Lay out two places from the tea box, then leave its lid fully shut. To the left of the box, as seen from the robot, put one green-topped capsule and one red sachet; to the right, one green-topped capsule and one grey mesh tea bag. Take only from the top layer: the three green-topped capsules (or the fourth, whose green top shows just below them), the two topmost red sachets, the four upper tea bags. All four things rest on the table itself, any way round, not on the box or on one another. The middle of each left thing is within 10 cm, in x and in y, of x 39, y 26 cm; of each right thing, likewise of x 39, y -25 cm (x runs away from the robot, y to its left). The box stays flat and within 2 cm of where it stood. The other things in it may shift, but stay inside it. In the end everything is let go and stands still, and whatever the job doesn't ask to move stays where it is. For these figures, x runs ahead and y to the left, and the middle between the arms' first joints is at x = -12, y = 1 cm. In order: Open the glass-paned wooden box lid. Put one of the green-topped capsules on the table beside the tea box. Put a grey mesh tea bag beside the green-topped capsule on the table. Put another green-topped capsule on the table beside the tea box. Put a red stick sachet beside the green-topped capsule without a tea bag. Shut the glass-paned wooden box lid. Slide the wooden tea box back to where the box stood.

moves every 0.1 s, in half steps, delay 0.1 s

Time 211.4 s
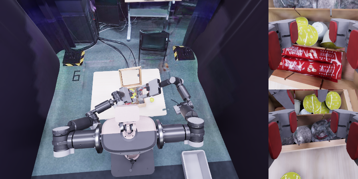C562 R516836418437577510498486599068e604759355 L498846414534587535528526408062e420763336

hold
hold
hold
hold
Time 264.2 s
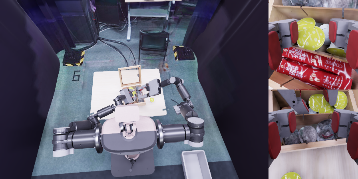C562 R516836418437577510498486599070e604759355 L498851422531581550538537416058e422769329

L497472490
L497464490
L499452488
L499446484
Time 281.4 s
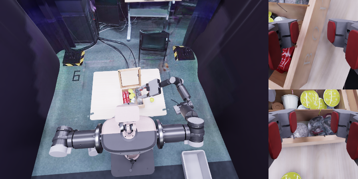C562 R516836418437577510498486599067e604759355 L501852384535579550540535415056e422786296

L505490508
L507480516496502500500
L507474518494504500500
L503456518494504498500
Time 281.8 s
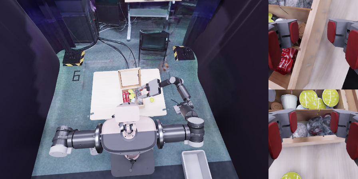C562 R516836418437577510498486599069e604759355 L501850386535581546539532414056e425784298

L497442516492504497500
L496446526494504498500e498482558
L494454536e488482565
L484478559504500500500
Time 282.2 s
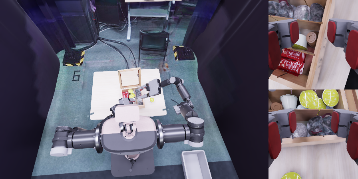C562 R516836418437577510498486599070e604759355 L501839390538583541536527411056e427781307

L483496575508500501500
L481504577510500503500
L481504575510498503500e467488548
L484512559e465488546
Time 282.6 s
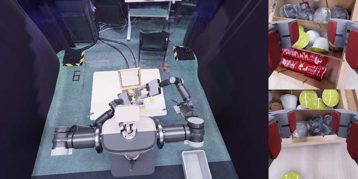C562 R516836418437577510498486599070e604759355 L498838405538581546537532413056e423778316

L487518547
L492522538
L494522534
L497512518
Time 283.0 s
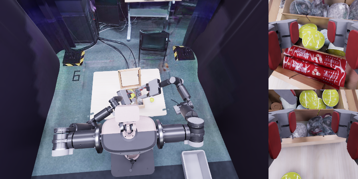C562 R516836418437577510498486599069e604759355 L496842414536580547537534414056e419776323

L498502504e489500507
Le490500505
hold
hold
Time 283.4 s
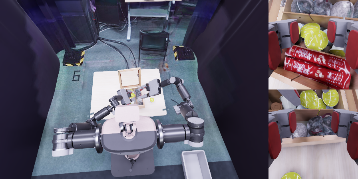C562 R516836418437577510498486599069e604759355 L495843416536580547537534413056e418775324

hold
hold
hold
hold
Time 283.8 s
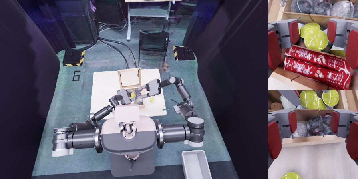C562 R516836418437577510498486599068e604759355 L495843416536580547537534413056e418775324

hold
hold
hold
hold
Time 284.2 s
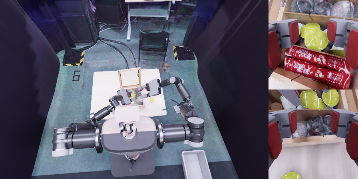C562 R516836418437577510498486599069e604759355 L495843416536580547537534414056e418775324

hold
hold
hold
hold
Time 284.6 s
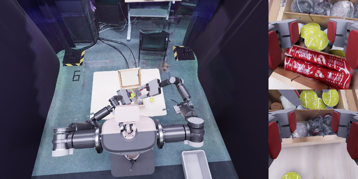C562 R516836418437577510498486599070e604759355 L495843416536580547537534414056e418775324

hold
hold
hold
hold
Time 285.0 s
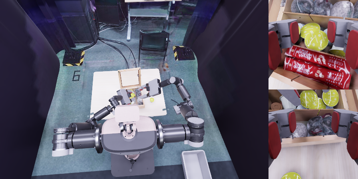C562 R516836418437577510498486599069e604759355 L495843416536580547537534414056e418775324

hold
hold
hold
hold
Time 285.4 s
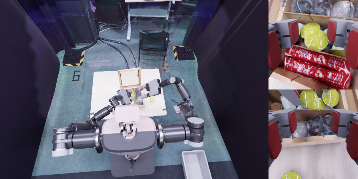C562 R516836418437577510498486599068e604759355 L495843416536580547537534414056e418775324

hold
hold
hold
hold
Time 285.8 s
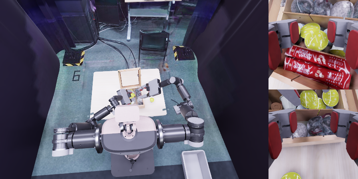C562 R516836418437577510498486599070e604759355 L495843416536580547537534414056e418775324

hold
hold
hold
hold
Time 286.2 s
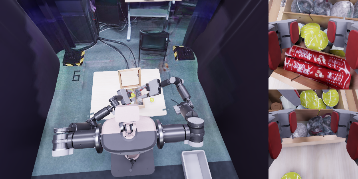C562 R516836418437577510498486599071e604759355 L495843416536580547537534414056e418775324

hold
hold
hold
hold
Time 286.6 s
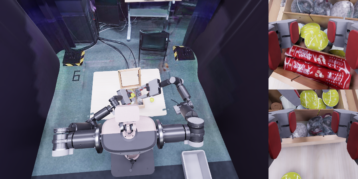C562 R516836418437577510498486599070e604759355 L495843416536580547537534414056e418775324

hold
hold
hold
hold
